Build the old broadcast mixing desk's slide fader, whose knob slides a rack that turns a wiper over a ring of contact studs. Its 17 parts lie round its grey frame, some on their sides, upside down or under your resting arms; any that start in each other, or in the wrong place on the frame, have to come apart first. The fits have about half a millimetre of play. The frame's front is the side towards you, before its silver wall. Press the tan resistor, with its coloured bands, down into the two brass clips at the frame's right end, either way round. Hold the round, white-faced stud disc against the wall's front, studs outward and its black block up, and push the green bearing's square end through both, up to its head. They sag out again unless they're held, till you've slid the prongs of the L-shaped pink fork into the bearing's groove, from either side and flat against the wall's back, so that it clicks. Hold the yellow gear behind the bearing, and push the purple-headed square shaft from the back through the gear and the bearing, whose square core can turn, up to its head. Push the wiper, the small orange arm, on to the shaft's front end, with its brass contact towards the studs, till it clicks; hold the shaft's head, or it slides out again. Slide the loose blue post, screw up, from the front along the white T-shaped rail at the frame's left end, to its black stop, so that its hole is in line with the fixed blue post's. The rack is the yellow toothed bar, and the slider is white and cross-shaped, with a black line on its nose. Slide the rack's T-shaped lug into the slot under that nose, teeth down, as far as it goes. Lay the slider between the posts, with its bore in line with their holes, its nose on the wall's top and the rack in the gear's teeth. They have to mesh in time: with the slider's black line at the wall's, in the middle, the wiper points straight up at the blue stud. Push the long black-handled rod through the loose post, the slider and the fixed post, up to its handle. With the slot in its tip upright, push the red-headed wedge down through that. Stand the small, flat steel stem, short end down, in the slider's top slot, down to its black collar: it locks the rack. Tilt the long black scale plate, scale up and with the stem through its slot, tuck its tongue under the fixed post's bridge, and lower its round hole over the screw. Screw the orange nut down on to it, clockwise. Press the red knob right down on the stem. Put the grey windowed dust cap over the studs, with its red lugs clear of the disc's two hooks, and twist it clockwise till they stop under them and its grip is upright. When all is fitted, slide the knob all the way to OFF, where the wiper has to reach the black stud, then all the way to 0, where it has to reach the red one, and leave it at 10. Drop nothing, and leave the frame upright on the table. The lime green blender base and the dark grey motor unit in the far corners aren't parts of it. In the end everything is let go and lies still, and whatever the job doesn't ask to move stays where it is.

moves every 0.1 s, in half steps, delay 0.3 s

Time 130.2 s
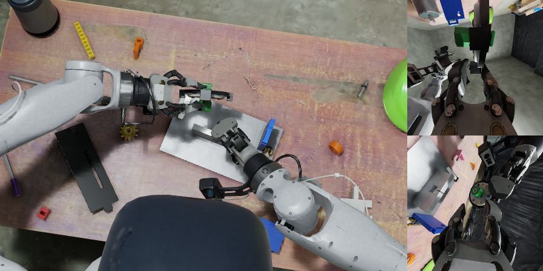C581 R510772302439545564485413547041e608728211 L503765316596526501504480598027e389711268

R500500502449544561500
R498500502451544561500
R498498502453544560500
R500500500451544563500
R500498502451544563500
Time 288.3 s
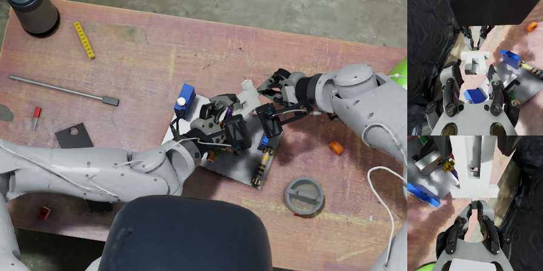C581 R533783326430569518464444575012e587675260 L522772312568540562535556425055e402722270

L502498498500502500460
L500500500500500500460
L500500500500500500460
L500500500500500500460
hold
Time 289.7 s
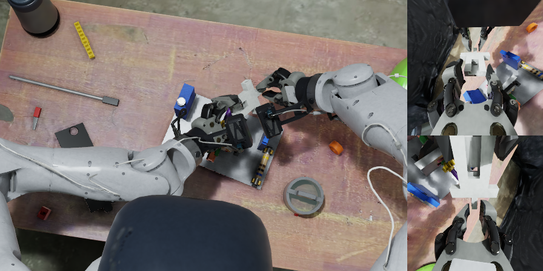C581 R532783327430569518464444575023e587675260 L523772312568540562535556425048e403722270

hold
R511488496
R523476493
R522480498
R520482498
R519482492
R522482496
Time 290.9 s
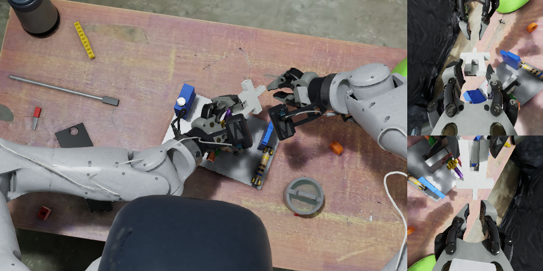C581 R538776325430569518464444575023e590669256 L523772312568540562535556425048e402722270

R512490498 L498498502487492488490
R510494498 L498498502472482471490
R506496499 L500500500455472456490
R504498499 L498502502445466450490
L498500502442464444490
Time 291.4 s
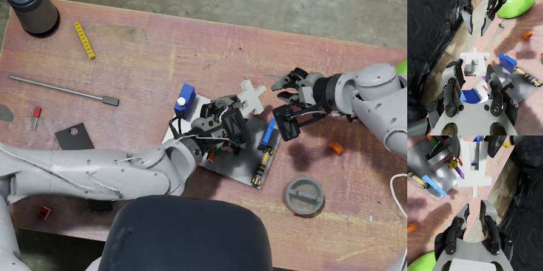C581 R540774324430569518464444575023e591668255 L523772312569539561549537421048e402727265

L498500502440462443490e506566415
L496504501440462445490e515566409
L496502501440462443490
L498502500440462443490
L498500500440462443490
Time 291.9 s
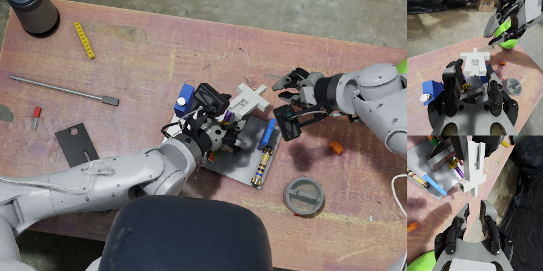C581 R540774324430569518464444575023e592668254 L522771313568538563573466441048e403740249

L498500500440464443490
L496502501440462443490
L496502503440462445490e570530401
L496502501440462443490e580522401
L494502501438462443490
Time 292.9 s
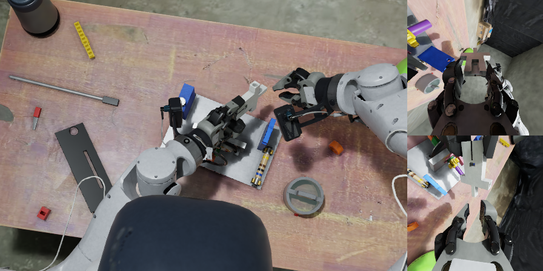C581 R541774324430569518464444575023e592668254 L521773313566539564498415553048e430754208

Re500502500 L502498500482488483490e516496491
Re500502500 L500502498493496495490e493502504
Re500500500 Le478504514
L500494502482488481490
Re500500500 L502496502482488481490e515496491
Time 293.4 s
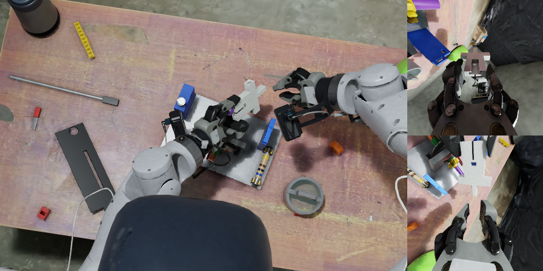C581 R541774324430569518464444575023e593668254 L521774312565540565478428566048e438753202

L500500500487490486490
Re500500500 L498500500493496493490e495502503
L500498500490494490490
L498498502495496493490
hold
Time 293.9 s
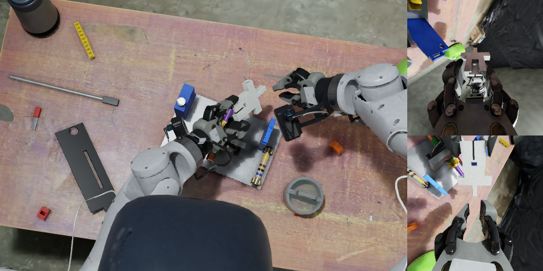C581 R541774324430569518464444575023e593668254 L521774312565541564466440572048e438753202

hold
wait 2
R491512504
R481522506
R474526505
R475524507502498498500
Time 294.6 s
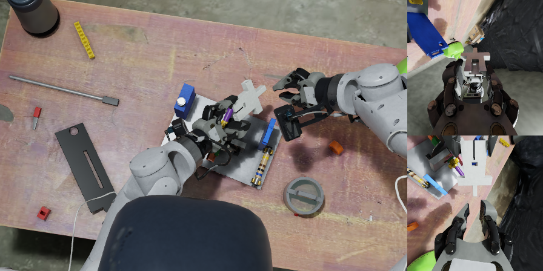C581 R540775324430569519465444575023e592669254 L521774312565540565463443573048e438753202

R483516505
R486512503
R489512504
R487512505
R491508504
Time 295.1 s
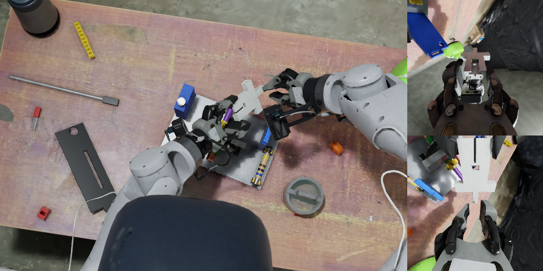C581 R536780325431570518464444574023e589672257 L521774312565540565463443573048e438753202

R491508504
R491510504
R489510504
R493506504
R495502503
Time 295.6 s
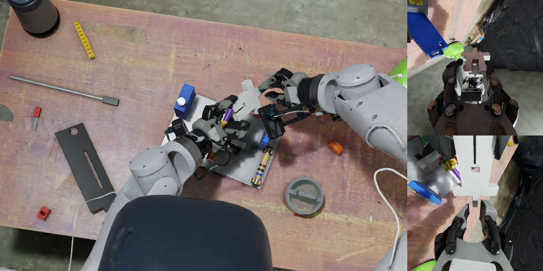C581 R533782326431570518464444574023e588674259 L521774312565540565463443573048e438753202

hold
R498500502500500500477
R500500502500500500477
R500500500500500500489
R500500500500500500489
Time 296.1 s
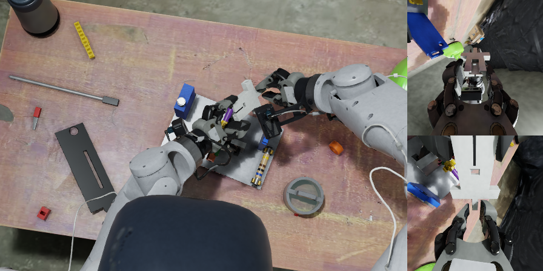C581 R532783326431570518464444574012e587675260 L521774312565540565463443573048e438753202

R500500500500500500489
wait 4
L500500500500500500514
L500500500500500500508
L500500500500500500506
hold
hold
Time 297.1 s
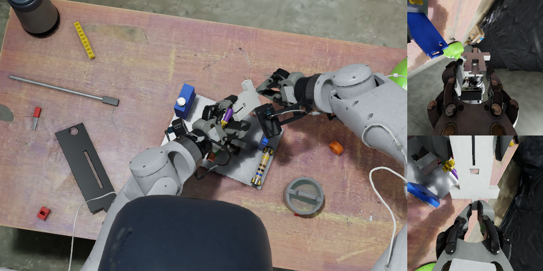C581 R532783326431570518464444575012e587675260 L521774312565540565463443573052e438753202

hold
L490494492
L482488483
L487494486
L489496488
L487494486
L487494486
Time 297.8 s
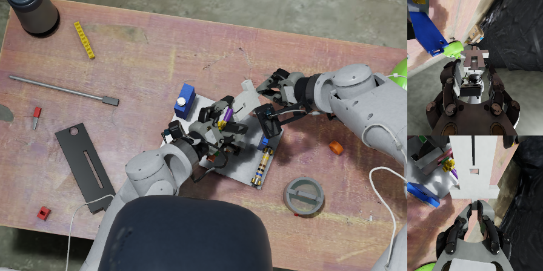C581 R532783326431570518464444575012e587675260 L519772310565540565462443573056e437752199

L489496488
L492498491e483500497
L492498491e484500499
L494494491
L494494491
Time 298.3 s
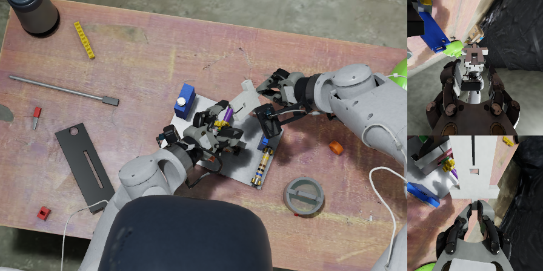C581 R532783326431570518464444575012e587675260 L516771308565540565462443573056e435752197

L495498493
L499500494
hold
hold
hold
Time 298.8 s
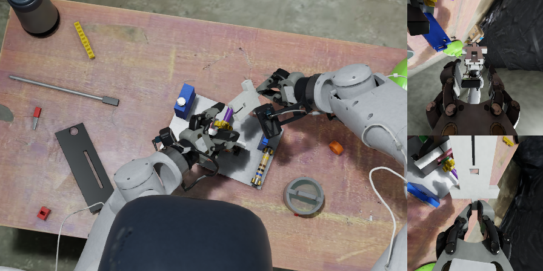C581 R532783326431570518464444575012e587675260 L514770306565540565462443573056e432752196

L497486505503506505476
L494472511508510511476
L485474527514514518485
L478492533515518526500
L470502536514520528500
L470508534512520528500
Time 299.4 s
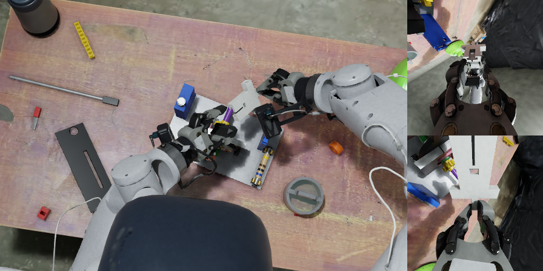C581 R532783326431570518464444575012e587675260 L513767308567543561473437573032e429752201

L464512536512518528500e434498580
L460518534510518531500e426492582
L457522531511520535500
L459518530511520533500
L455520531508518531500
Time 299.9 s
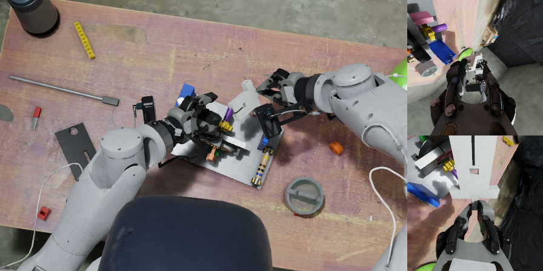C581 R532783326431570518464444575012e587675260 L504771315564554554504427569032e417753218

L451522532506516531500e439464575
L445526531505516534500e426450582
L439530532505516536500
L462518524504508522500
L465520519502506518500
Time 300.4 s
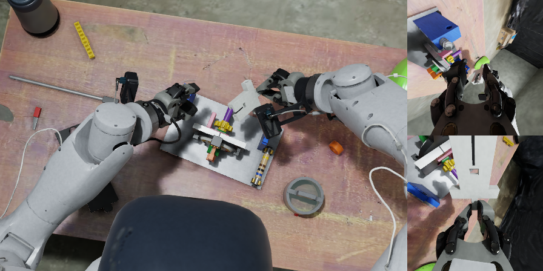C581 R532783326431570518464444575012e587675260 L492777322555569547536430561032e403746235

L455532521501510524500e463452548
L454530525503508524500e466452545
L456530525504508522500
L452538524502508522500
L444540527503506524500
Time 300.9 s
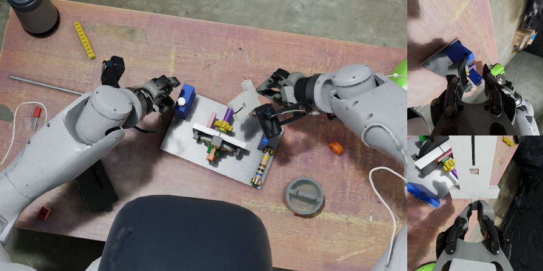C581 R532783326431570518464444575012e587675260 L482784327544578545553437557032e393736246

L448540527503506524500e487460535
L446542525501506524500e489458539
L442542528501506526500
L467524521501504516500
L467522519501504514500
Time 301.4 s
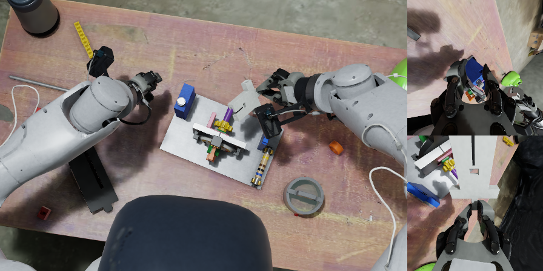C581 R532783326431570518464444575012e587675260 L468795333528585543570451552032e389728255

L454530523502506520500
L443538530503504526500e504472530
L443532532503504526500e507470533
L440526534503506526500
L441524534505504524500
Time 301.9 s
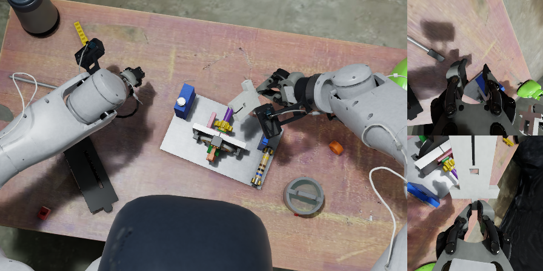C581 R532783326431570518464444575012e587675260 L457803338516589543579462549032e389723260

L443526534505504524500
L445524533503504524500
L449518530502504522500
L469510520503502514500
L475510517502502510500
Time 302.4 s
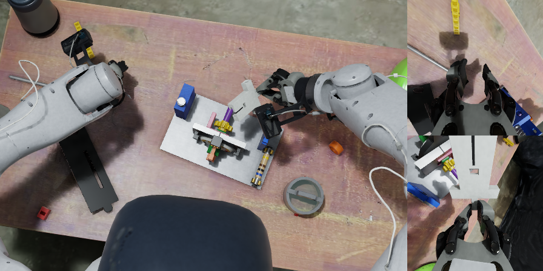C581 R532783326431570518464444575012e587675260 L441810346497589546587480544032e392719265

L477510517502502512500e514484520
L475508517502502512500e512482520
L481504516502502510500
L484502513501502506500
L491502508501502504500
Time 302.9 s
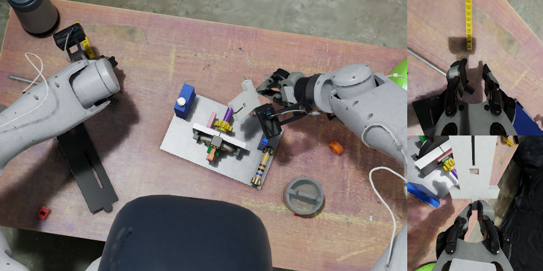C581 R532783326431570518464444575012e587675260 L433814350487587547590490543032e395717269

L491502508501500504500
L491502508501500504500
L489502508501502506500
L489502508e509486515
L493502507501500504500e509484515
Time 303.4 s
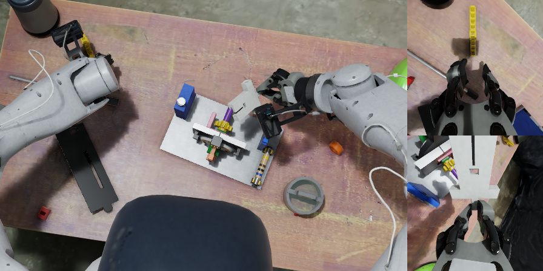C581 R532783326431570518464444575012e587675260 L429815352483586548591495542032e397716271

L494496509
L501496504
hold
hold
hold
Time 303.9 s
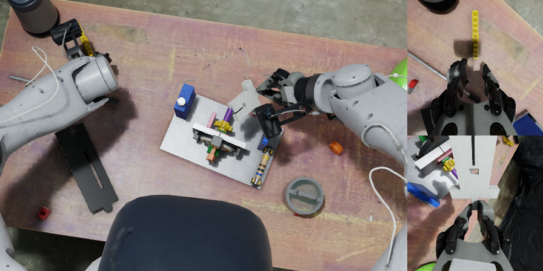C581 R532783326431570518464444575012e587675260 L427816353481586548591498541032e399714273

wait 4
L498514509
L497524515
L496520509
L497520505
L497520507
L497520505
L496516503
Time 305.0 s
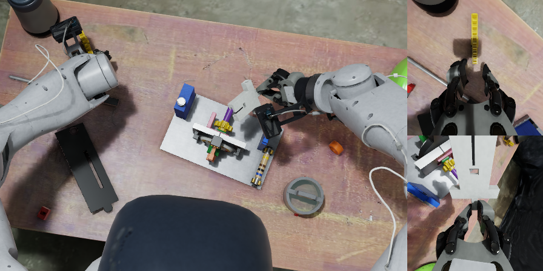C581 R532783326431570518464444575012e587675260 L426819356480585548591497542032e401715274

L496514503
L498514502e512496508
L498514502e514498507
L498510509
L499506506
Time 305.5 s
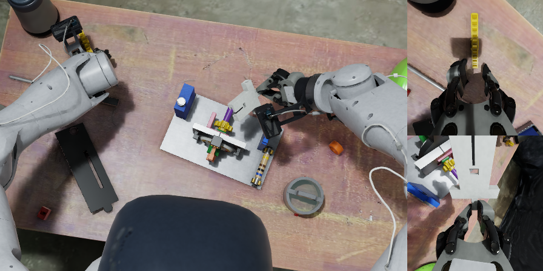C581 R532783326431570518464444575012e587675260 L426823357481586548591497542032e405717274

L500504500
hold
L500504498500500498469
L500502500500500498469
L498500500500500500482
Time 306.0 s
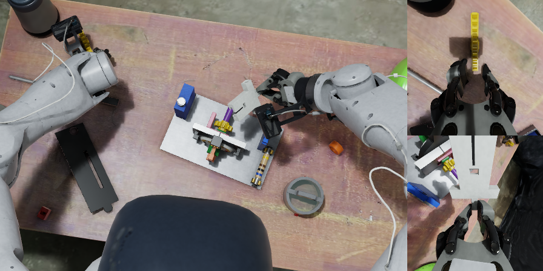C581 R532783326431570518464444575012e587675260 L425824359480585548591498542032e407717275

L498500500500500500488
L498500500500500500488
L498500500500500500488
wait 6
R489496488505494505490 L502478500
R481494477510490508490 L502458498
R474492462513484514490 L519448484492494489490
R471490455518480517490 L536454464484490481490
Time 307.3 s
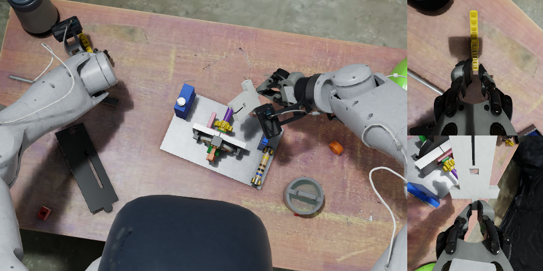C581 R531783326429568519463442573012e588675259 L425824357481586548591498541014e405716275

R470492451518482517490 L545458459483490475490
R470496449516482517490 L544462455483488475490
R481498465508488511490 L529472470489492484490
R481498465510488510490 L533472469488492482490
R472490461517482515490e518522490 L538468456484488479490e479474498
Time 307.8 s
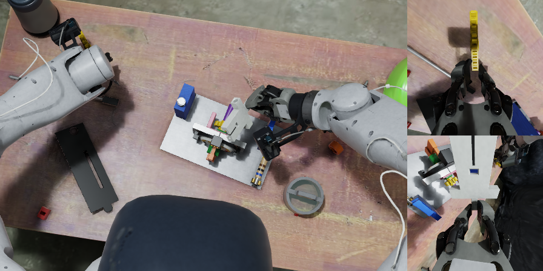C581 R522779316418554515461426555012e591677257 L432814348491593535586490550014e397710274

R479498465508486511490e516520491 L531474469487492484490e487472505
R478494470511488512490 L527474470487494486490
R470490461518484517490 L536470456484490479490
R479496465511488512490 L530474468489492484490
R482498469508488511490 L530476466487492484490e487478498
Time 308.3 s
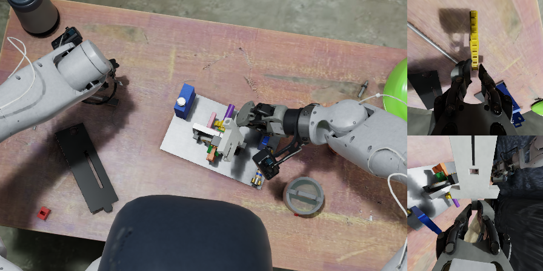C581 R516777308411544510463416540012e594681256 L440808338504597522580484558014e392705273

R475492468513486512490 L538472454481488477490e485474497
R480498473508490509490 L525474471489492486490
R486498482505494507490 L525476471489494486490
R487496484507492505490 L540468455484490479490
R491498487505494503490 L528476466487492484490e489478498
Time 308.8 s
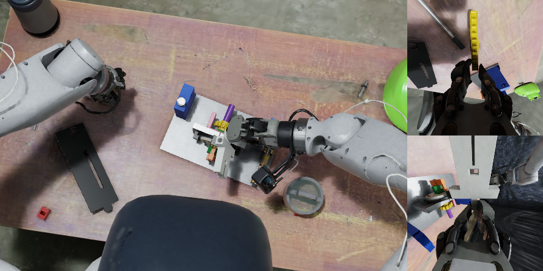C581 R510775300406535504468410528012e594684256 L448802329518598511571480567014e388702271

R495500495 L528478464487492484490e490472500
L534470457484490479490
L526476466487494484490
L528476466487492484490
L538470454482490479490
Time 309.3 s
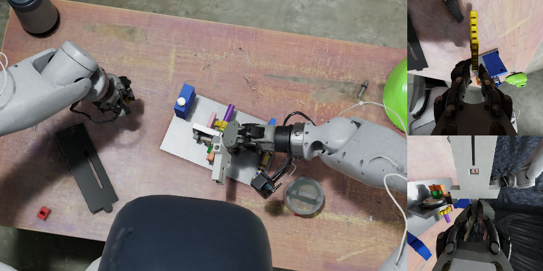C581 R508775297405532501469408523012e594685256 L457796318534594500562478575014e385698270

L528478464487492484490e491480498
L528476466489492484490e491478498
L534470455484490481490
L528476464487492484490
L528478464487494484490
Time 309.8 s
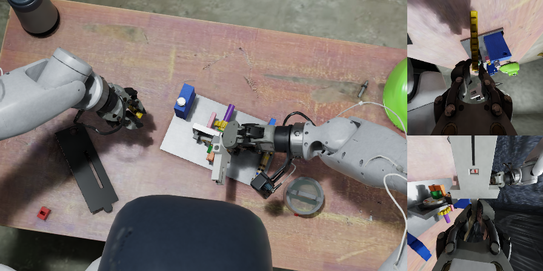C581 R508775297405532501469408523012e594685256 L465790309549587492552479583014e381697267

L538470456482490479490
L529478462486492482490
Re507504495 L527478462486492482490e493492493
Re507504495 L536470454482490479490e490492492
L527476462487494486490
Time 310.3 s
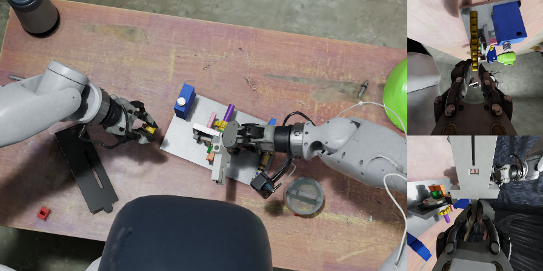C581 R508775297405532501469408523012e594686256 L474783298563576485541483589013e378696264

L528476464487492484490
L536470454482490479490
L529478462487494484490
L529478462487492484490
L538468454481488477490
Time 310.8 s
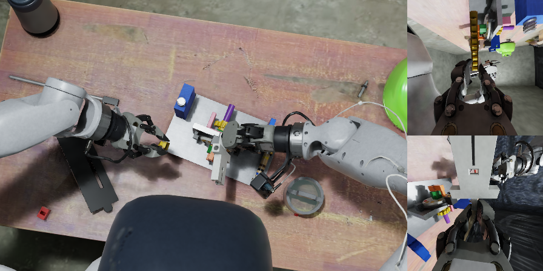C581 R508775297405531500469408523012e595686255 L483776287578560481530491595013e376696262

L527478460484494483490
L527478460485494485490
L536470454482488479490
L528478458484494483490
L525482460485494485490
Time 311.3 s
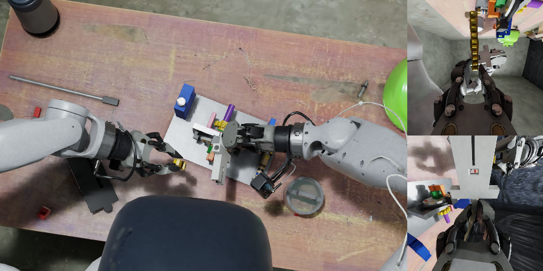C581 R508775297405531501469408523012e595686255 L491769278587545482521498598013e374698259

L531476461484490483490
L530476455485494485490
L517486472492498491490
L515488483492498491490
L519488484490496490490
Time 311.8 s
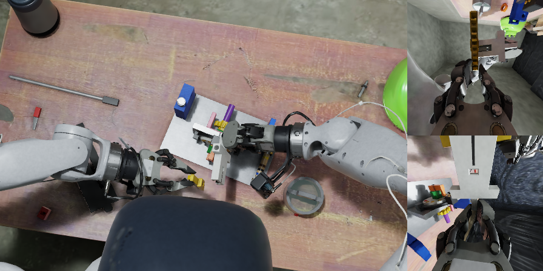C581 R508775297405531501469408523012e595686255 L499763268595528484514509599013e374701257

L519488484490496490490
L515490485492496491490
L510494490495498495490
L505498497
L504500507
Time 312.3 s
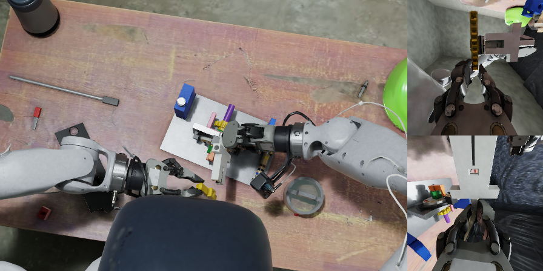C581 R508775297405531501469408523012e595686255 L503760265597520487511514598013e375704257

L504500511
L505498513
L505498513
L504498507
L502496502
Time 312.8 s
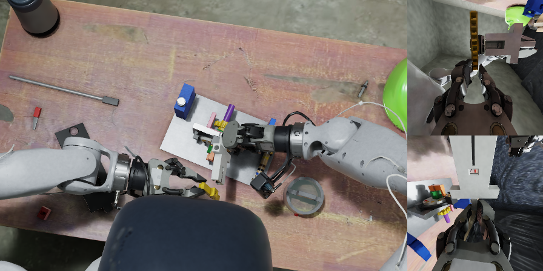C581 R508775297405531501469408523012e595686255 L504760266597519486511515598013e376705258

L502496500
hold
L502496500
L502496500
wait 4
L500500502
L499502504
L499502504
hold
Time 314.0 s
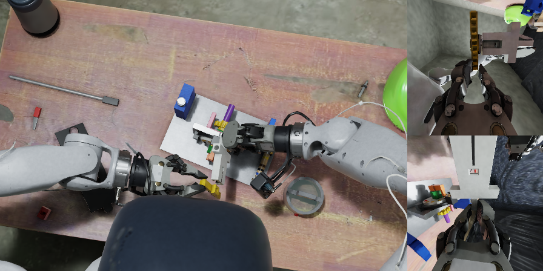C581 R508775297405531501469408523012e595686255 L504760267597518486511515598013e376705259

L501502504
L501502506
L500502508
L500502508
L502502508
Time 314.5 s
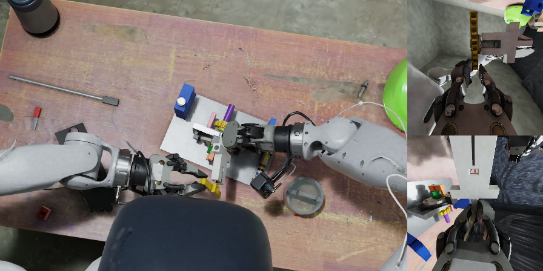C581 R508775297405531501469408523012e595686255 L504760268597518486511515598013e377705259

L501502506
L499502506
L500502508
L502502508
L502502508
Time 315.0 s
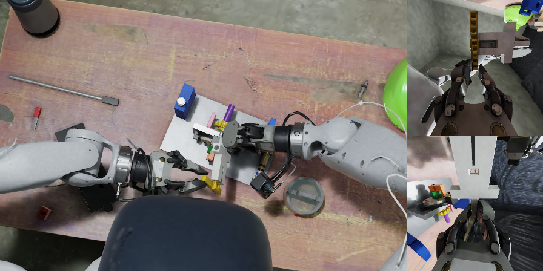C581 R508775297405531501469408523012e595686255 L504760270597518486511515598013e377705260

L500502508
L499500506
L499500506
hold
hold
